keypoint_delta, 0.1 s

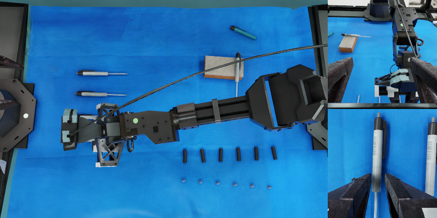R -170 750 100, -50 87 -1, -4 -1 100, 15. L -266 479 163, 100 6 -2, -2 -4 -100, 63. Camera 769, 1 97 24, 100 -1 0

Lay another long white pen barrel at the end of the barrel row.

R499500498500500475498500522 L500500500
